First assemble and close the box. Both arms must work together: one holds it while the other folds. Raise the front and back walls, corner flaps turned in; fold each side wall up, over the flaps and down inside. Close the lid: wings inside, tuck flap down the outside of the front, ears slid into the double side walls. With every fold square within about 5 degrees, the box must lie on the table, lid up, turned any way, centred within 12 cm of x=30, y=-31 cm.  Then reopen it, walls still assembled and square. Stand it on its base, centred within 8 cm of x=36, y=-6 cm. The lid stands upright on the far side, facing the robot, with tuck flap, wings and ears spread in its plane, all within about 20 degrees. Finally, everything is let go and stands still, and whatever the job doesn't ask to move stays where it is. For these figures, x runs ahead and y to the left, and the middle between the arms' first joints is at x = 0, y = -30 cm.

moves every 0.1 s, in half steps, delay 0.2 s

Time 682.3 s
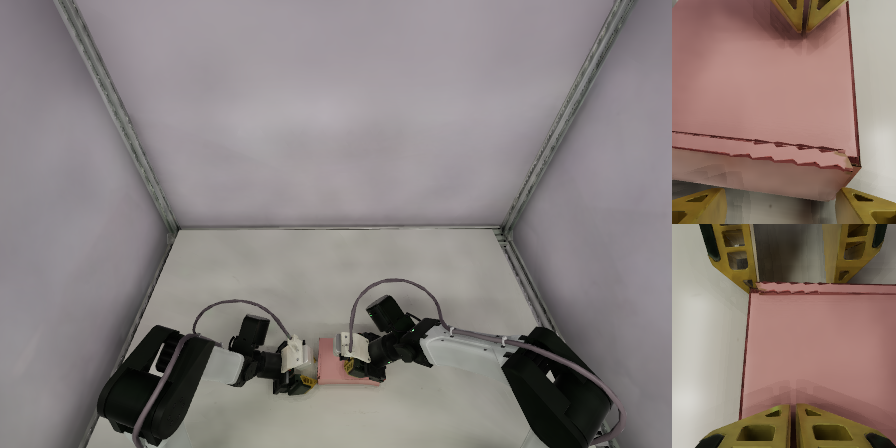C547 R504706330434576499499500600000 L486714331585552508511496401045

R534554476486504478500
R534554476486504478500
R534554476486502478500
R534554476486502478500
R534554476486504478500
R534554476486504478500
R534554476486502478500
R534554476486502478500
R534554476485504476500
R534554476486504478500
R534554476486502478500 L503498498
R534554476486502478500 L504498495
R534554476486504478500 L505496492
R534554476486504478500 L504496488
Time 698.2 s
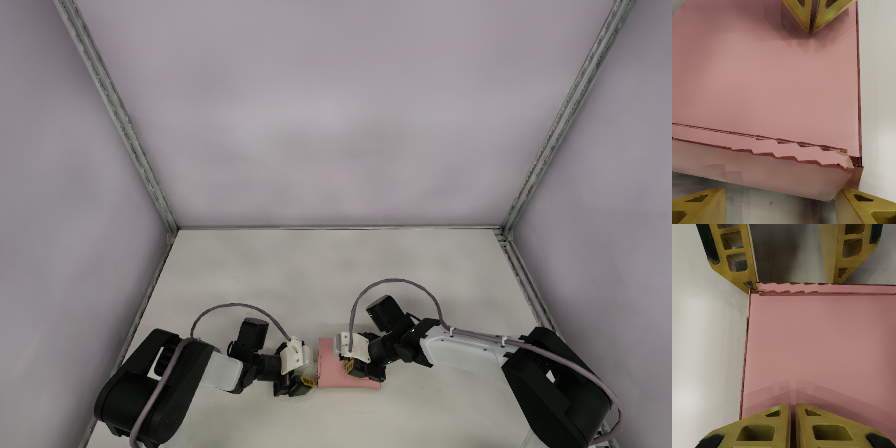C547 R504706330434575499499500600000 L486714331585552512516497401045

R534554476486504478500 L505496482
R534554476486504478500 L504494476
R534554476486502478500 L503492472
R534554476486502478500 L504490469
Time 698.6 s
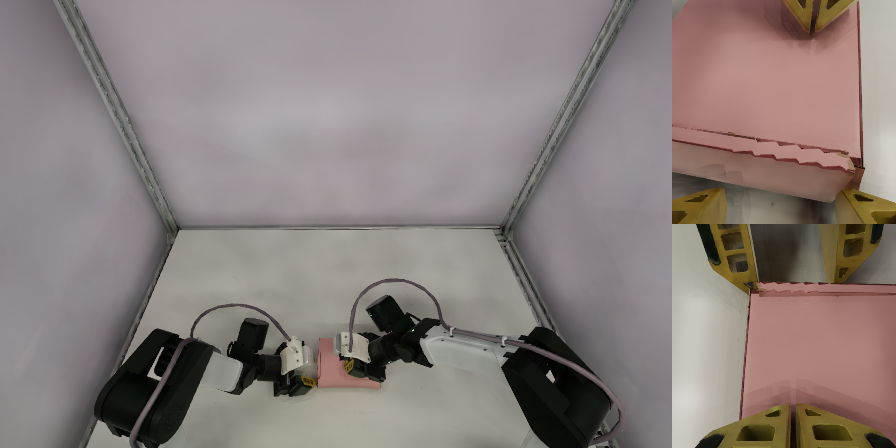C547 R504706330434575499499500600000 L486714331585551513516498401045

R534554476486502478500 L503486465
R534554476486504478500 L505484463495504496500
R534554476486504478500 L505482463495504496500
R534554476486502478500 L505482463494504494500
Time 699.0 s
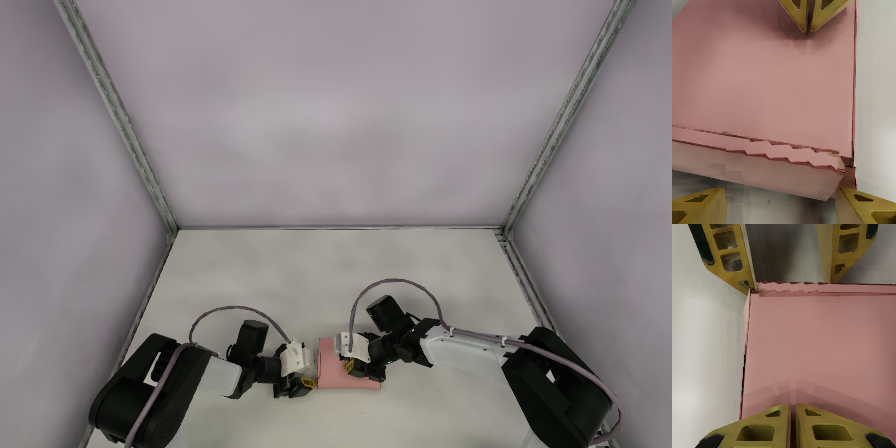C547 R504706330434575499499500600000 L486714330584552515518500402045

R534554476486502478500 L506484468494506494500
R534554476486502478500 L507488470494506494500
R534554476486504478500 L506490472492506495500
R534554476486502478500 L506490472492506495500
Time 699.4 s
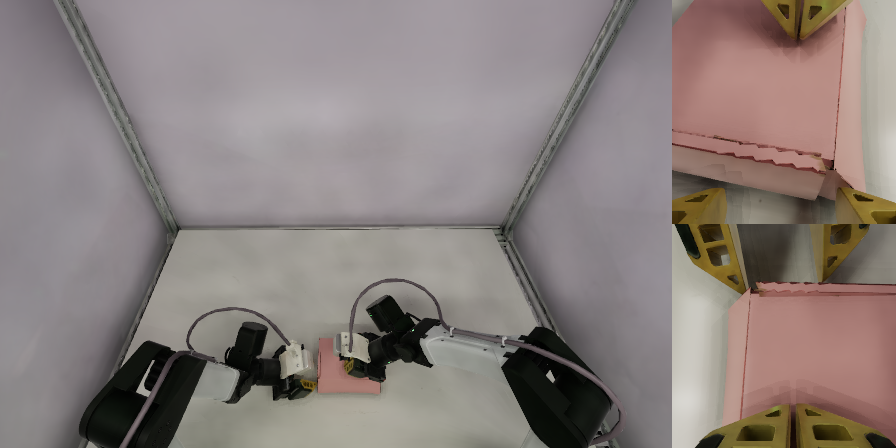C547 R504706330434575499499500600000 L486712329584553516518501402045

R534554476486504478500 L506490472492506495500
R534554476486504478500 L506490472494506494500
R534554476486502478500 L506490472494506494500
R534554476486502478500 L505492475494506494500
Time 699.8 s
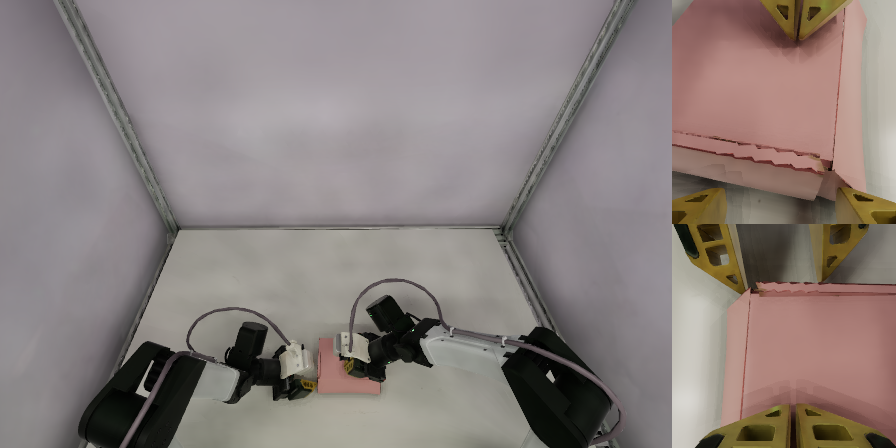C547 R504706330434575499499500600000 L486712329583553516518501402045

R534554476485504476500 L507494477494506494500
R534554476486502478500 L507494477494506494500
R534554476486502478500 L507494477494506494500
R534554476486504478500 L505494478494506494500
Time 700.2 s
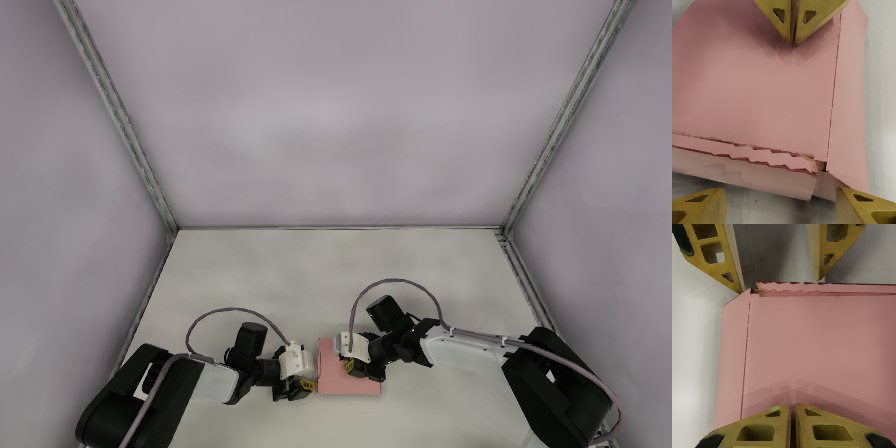C547 R504706329434575499499500600000 L486712328584553516519500402045

R534554476486504478500 L504492481494508494500
R534554476486502478500 L504492481494508494500
R534554476486502478500 L505490482494508494500
R534554476486504478500 L505490482494508494500
R534554476486504478500 L504490483494506494500
R535554477486504478500 L505490485495506496500
R535554477486504478500 L505490485495506496500
R534554476486504478500 L505490485495506496500
R535554477486504478500 L505490485497506495500
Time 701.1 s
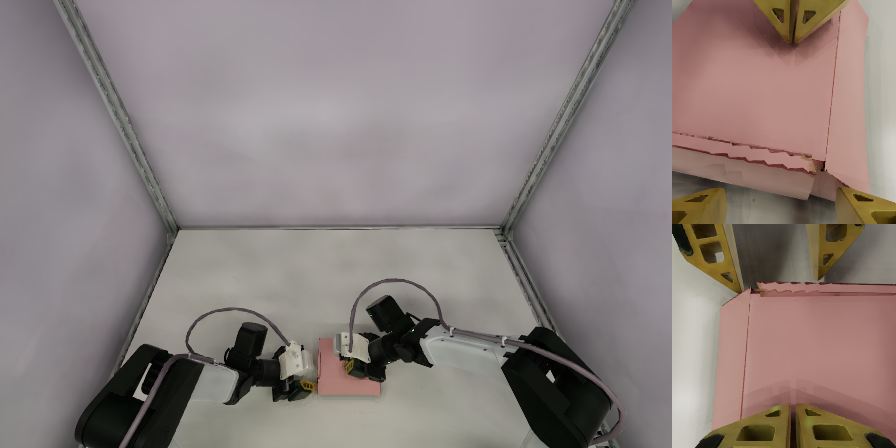C547 R504706329434575499499500600000 L486712328584553516519500402045

R535554477486504478500 L506492487497506495500
R535554477486504478500 L506492487497506495500
R535554477486504478500 L506490487497506495500
R534554476486504478500 L504490488497506495500
R535554477486504478500 L504492488497506495500
R535554477486504478500 L506492487497506495500
R535554477486504478500 L506490487497506495500
R535554477486504478500 L506492487497506495500
R535554477486504478500 L506492487497506495500
R535554477486504478500 L506492487497506495500
R535554477486504478500 L504490488497506495500
R535554477486504478500 L504492488497506495500
R535554477486504478500 L504492488497506495500
R535554477486504478500 L504492488497506495500
R534554476486504478500 L504492488497506495500
R535554477486504478500 L504492488497506495500
R535554477486504478500 L504492488497506495500
R535554477486504478500 L504492488497506495500
R535554477486504478500 L504492488497506495500
R535554477486504478500 L505492490497506495500
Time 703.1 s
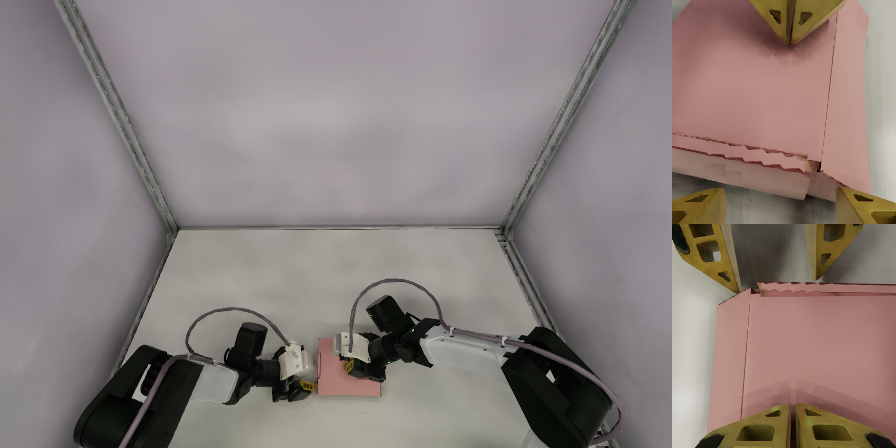C547 R504706329434575499499500600000 L486712328584553515518499402045

R535554477486504478500 L505492490497506495500
R535554477486504478500 L503492491497506495500
R535554477486504478500 L503492491497506495500
R535554477486504478500 L504490488498506497500
R535554477486504478500 L503488486498504497500
R535554477486504478500 L503488486500504496500
R535554477486504478500 L501490487
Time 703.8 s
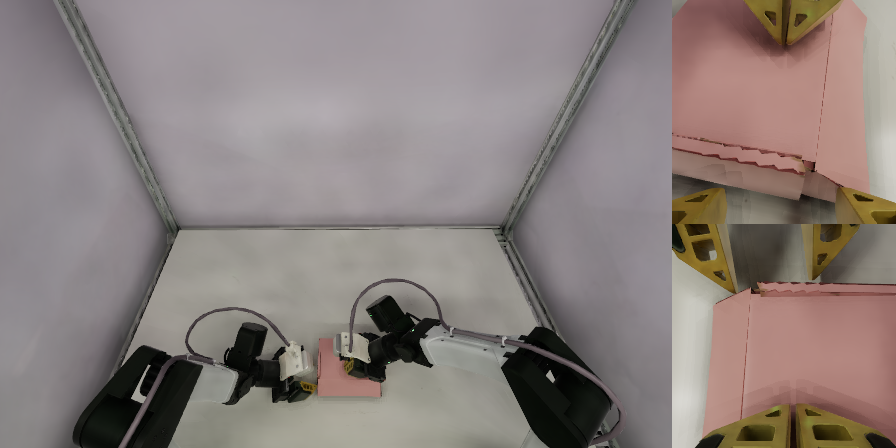C547 R504706329434575499499500600000 L486711327584552514517498402045

R535554477486504478500 L491500494
R535554477486504478500 L490502495
R535554477486504478500 L490504495
R535554477486504478500 L490508495
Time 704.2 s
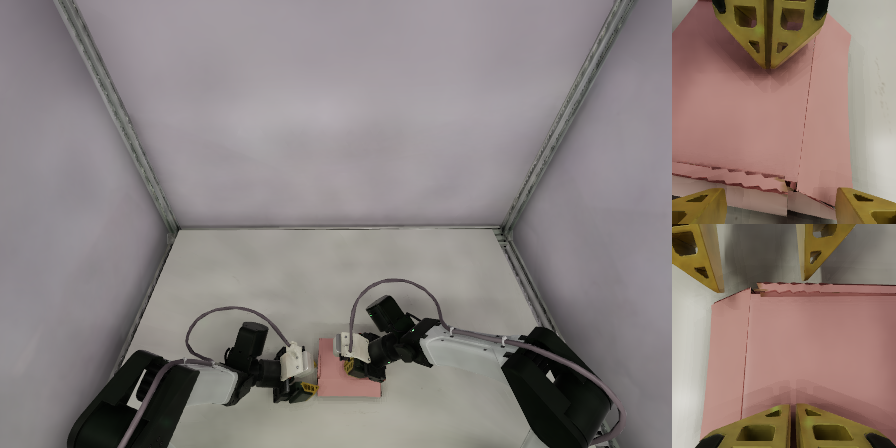C547 R504706329434575499499500600000 L487709326586550512514499401045

R535554477486504478500 L488512496496496505500
R535554477486504478500 L488514496494496506500
R535554477486504478500 L488514496495496508500
R535554477486504478500 L486514497495496508500
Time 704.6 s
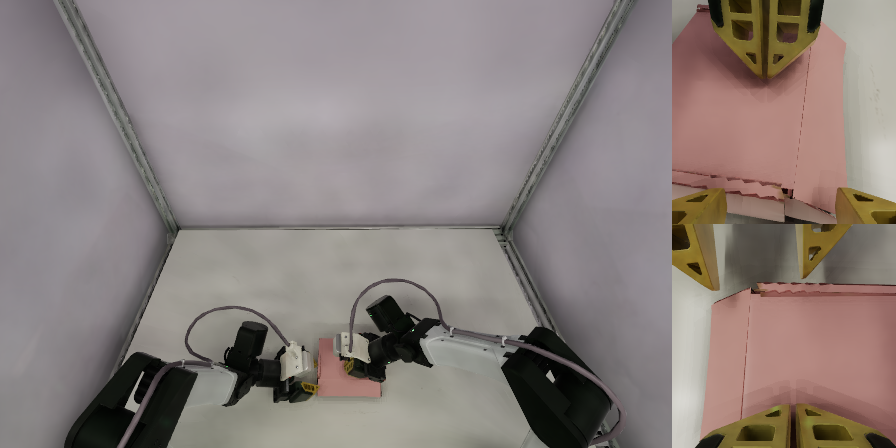C547 R504706329434575499499500600000 L488707326587548511513499401045

R535554477486504478500 L487514499497494507500
R535554477486504478500 L488512500497494507500
R535554477486504478500 L488512500499494506500
R535554477486504478500 L488512500499494506500
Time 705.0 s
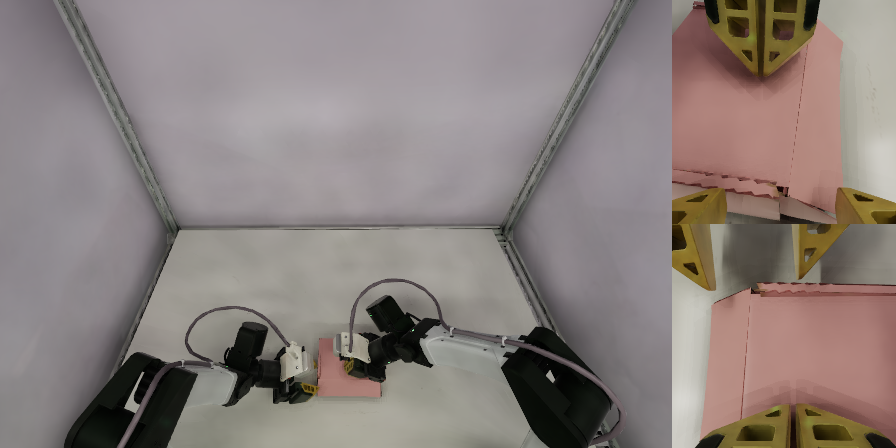C547 R504706329434575499499500600000 L488708325587549511513498401045

R535554477486504478500 L487512501499494506500
R535554477486504478500 L487512501499494506500
R535554477486504478500 L488512500499494506500
R535554477486504478500 L487512501499494506500
R535554477486504478500 L487512501499494506500
R535554477486504478500 L487512501499494506500
R535554477486504478500 L487512501499494506500
R535554477486504478500 L487512501499494506500
R535554477486504478500 L488512500499496506500
R535554477486504478500 L488512500499496506500
R535554477486504478500 L491512501499496506500
R535554477486504478500 L490512499499496506500
R535554477486504478500 L491512501499496506500
R535554477486504478500 L491512501499496506500
R535554477486504478500 L491510501499496506500
R535554477486504478500 L491510501499496506500
R535554477486504478500 L484510501499496506500
R535554477486504478500 L478510502499496506500
R535554477486504478500 L472516504499496506500
R535554477486504478500 L470524505
R535554477486504478500 L480530506
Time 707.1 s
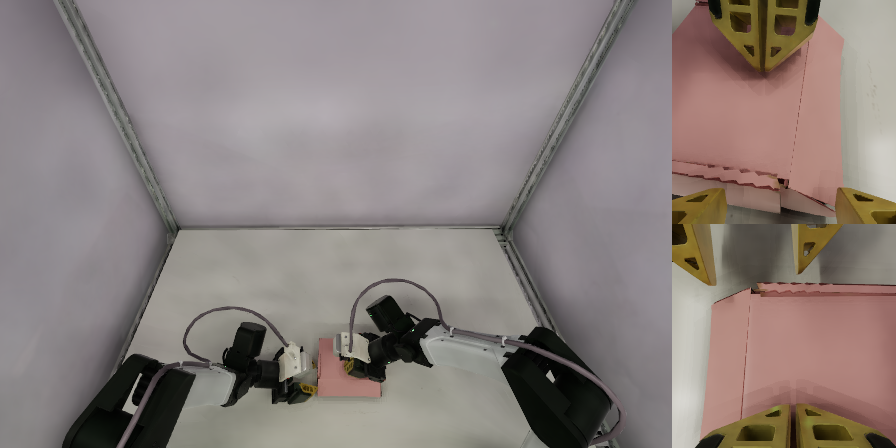C547 R504706329434575499499500600000 L486708325586549512514498401045

R535554477486504478500 L489534505
R535554477486504478500 L494532502495502503500
R535554477486504478500 L497524509
R535554477486504478500 L499518517
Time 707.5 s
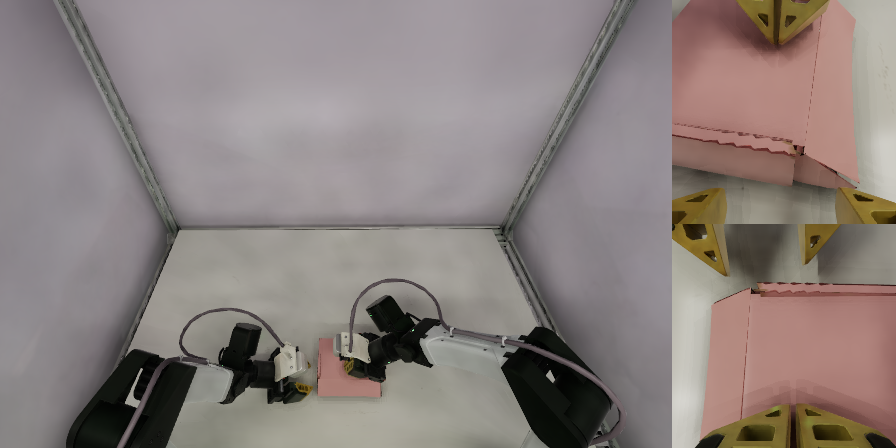C547 R504706329434575499499500600000 L484711326585551512516497401045

R535554477486504478500 L500516519
R535554477486504478500 L503510519
R535554477486504478500 L505504523506502498500
R535554477486504478500 L507502522506502498500
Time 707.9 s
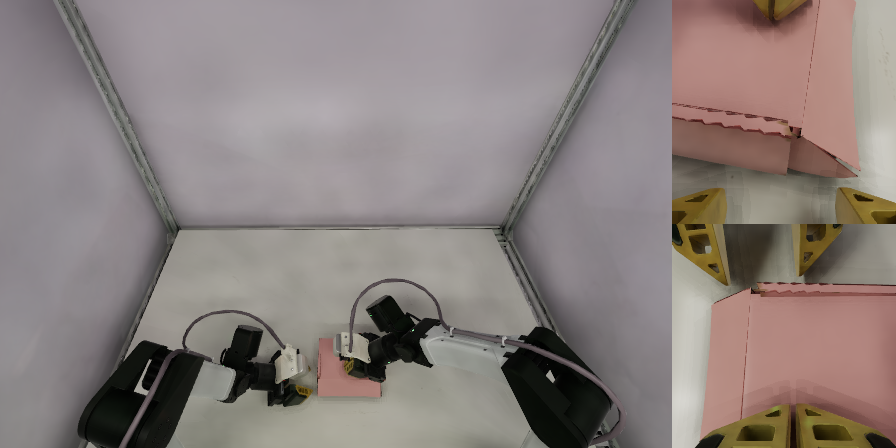C547 R504706329434575499499500600000 L483714325585552511515495401045

R535554477486504478500 L509504518
R535554477486504478500 L506504513
R535554477486504478500 L506506513
R535554477486504478500 L505506511
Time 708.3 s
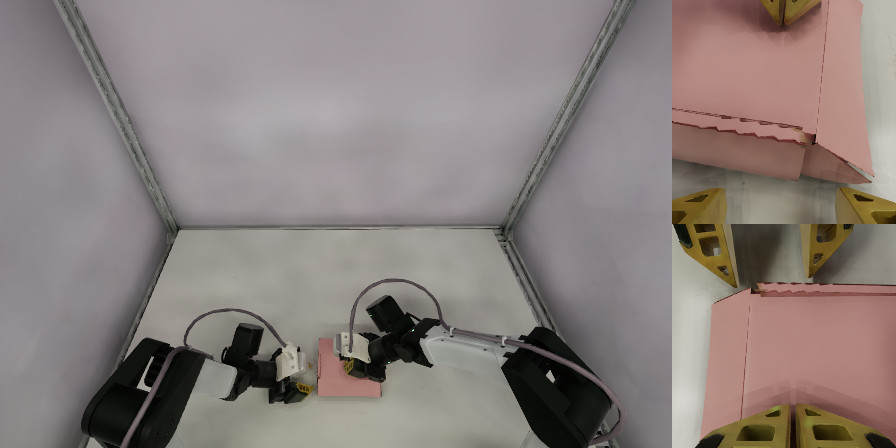C547 R504706329434575499499500600000 L484713327585551511515496401045

R535554477486504478500 L505506511
R535554477486504478500 L504506509
R535554477486504478500 L504506509
R535554477486504478500 L504506509
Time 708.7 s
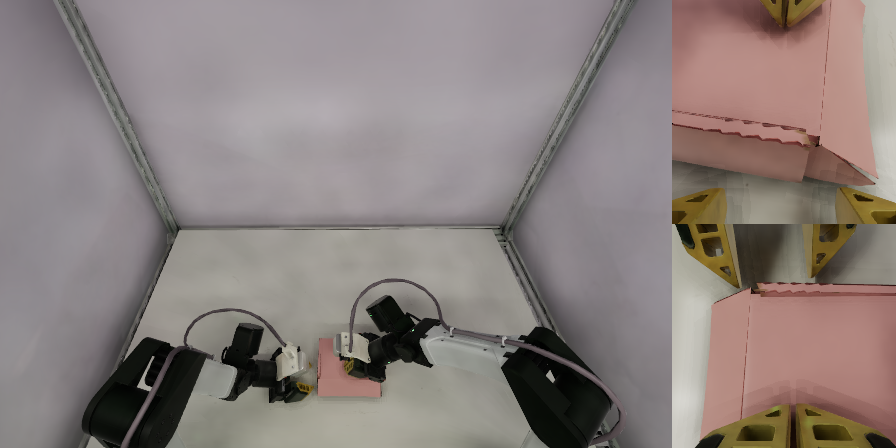C547 R504706329434575499499500600000 L484713327585551512515497401045

R535554477486504478500 L504506509
R535554477486504478500 L504506509
R535554477486504478500 L504506509
R535554477486504478500 L504504507
R535554477486504478500 L503502505
R535554477486504478500 L502500503
R535554477486504478500
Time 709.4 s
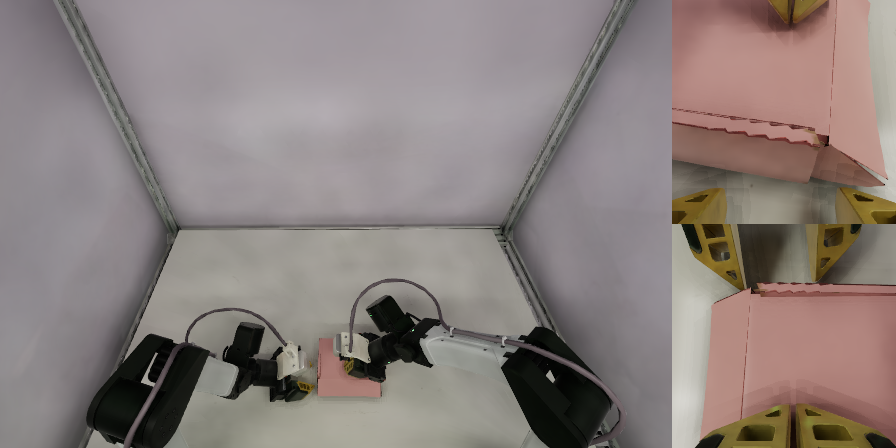C547 R504706329434575499499500600000 L484714328585551512515497401045

R535554477486504478500
R535554477486504478500 L506500501
R535554477486504478500 L507500500
R535554477486504478500 L508498502
R535554477486504478500 L508500502
R535554477486504478500 L508500505
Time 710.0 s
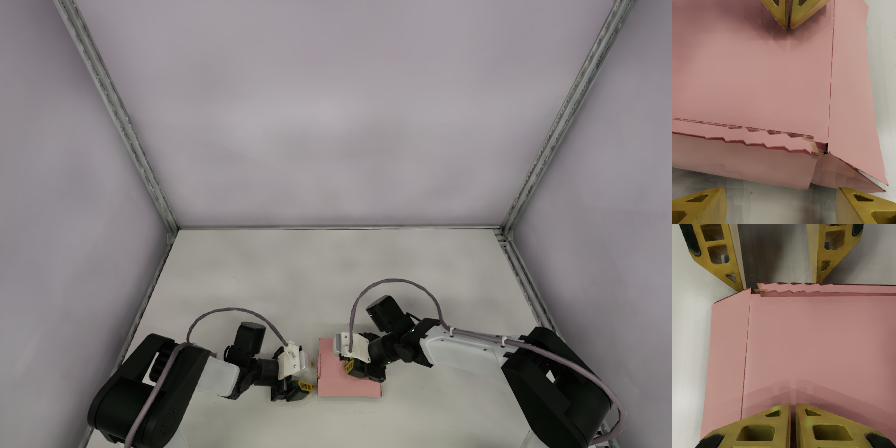C547 R504706329434575499499500600000 L485714328585551511514498401045

R535554477486504478500 L507502503
R535554477486504478500 L504502502
R535554477486504478500 L504502500
R535554477486504478500 L504500495
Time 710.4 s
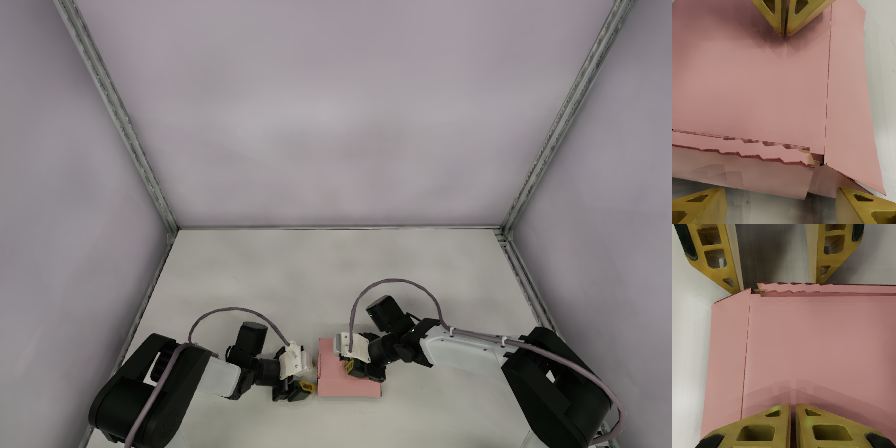C547 R504706329434575499499500600000 L486713328586550511514498401045

R535554477486504478500 L503498491
R535554477486504478500 L505494485
R535554477486504478500 L504492481
R535554477486504478500 L504490476
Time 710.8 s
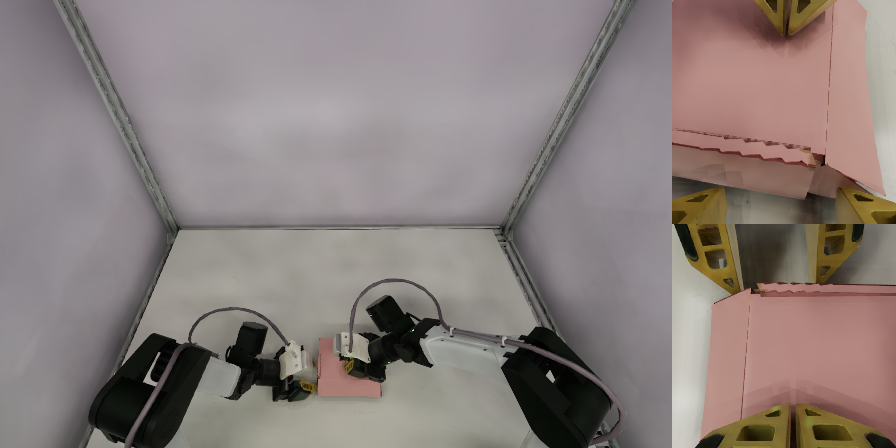C547 R504706329434575499499500600000 L486714328586550511515497401045

R535554477486504478500 L504486473
R535554477486504478500 L504484473
R535554477486504478500 L504484476
R535554477486504478500 L503488479
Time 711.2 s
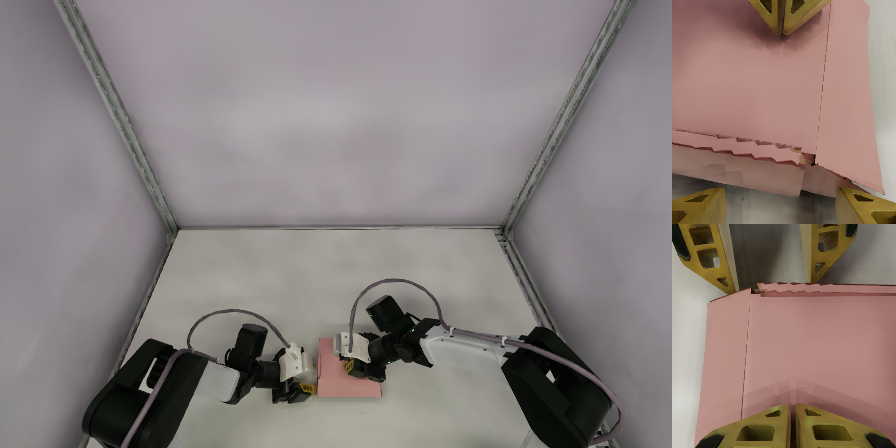C547 R504706329434575499499500600000 L486713327585552513516499401045

R535554477486504478500 L504490481
R535554477486504478500 L503492482
R535554477486504478500 L503492482
R535554477486504478500 L503492482
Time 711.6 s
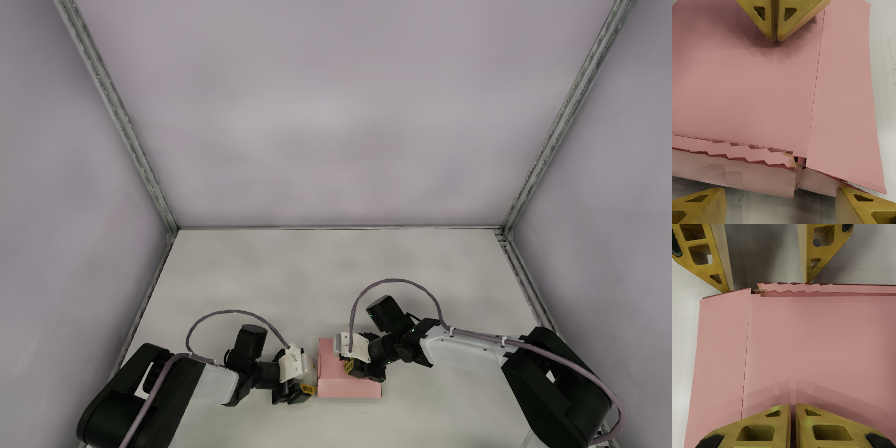C547 R504706329434575499499500600000 L486712326585552513516499401045

R535554477486504478500 L503492482
R535554477486504478500 L503492482
R535554477486504478500 L504494483
R535554477486504478500 L501500487
R535554477486504478500 L496504493
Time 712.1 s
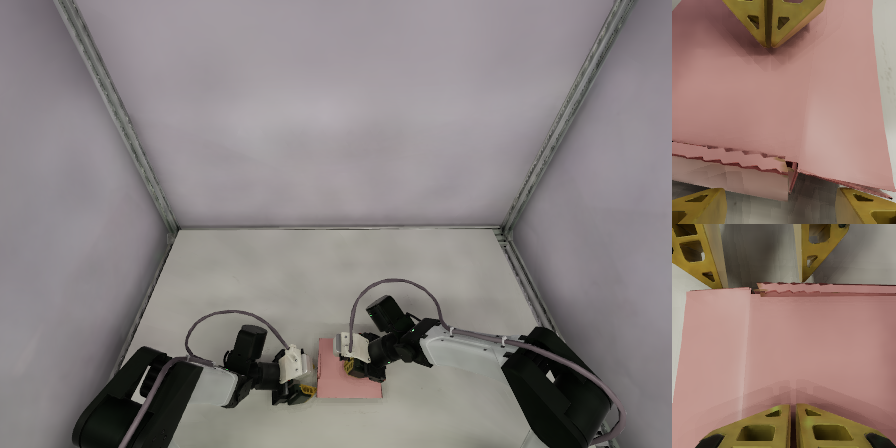C547 R504706329434575499499500600000 L486711325585551513515500401045

R535554477486504478500 L493508497
R535554477486504478500 L493508497
R535554477486504478500 L493506497
R535554477486504478500 L493506497
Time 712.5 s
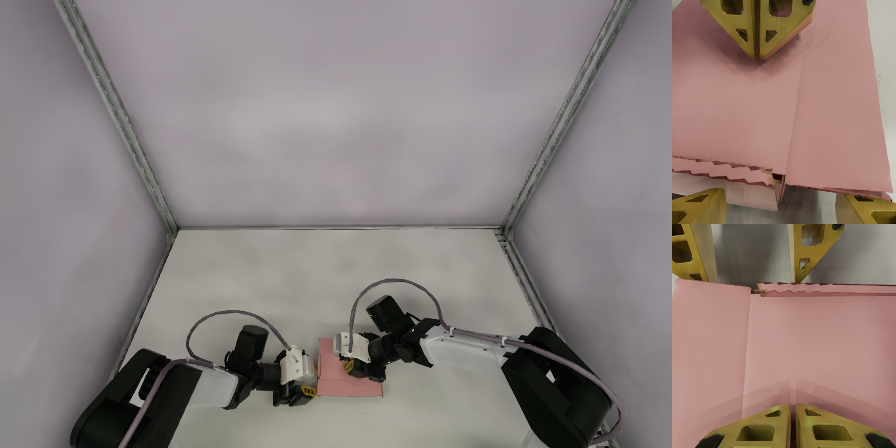C547 R504706329434575499499500600000 L487710325586550512514499401045

R535554477486504478500 L493508497
R535554477486504478500 L493508497
R535554477486504478500 L493508497
R535554477486504478500 L493508497
R535554477486504478500 L493508497
R535554477486504478500 L493506497
R535554477486504478500 L494506499
R535554477486504478500 L496504500
R535554477486504478500 L496504500
R535554477486504478500 L496504500
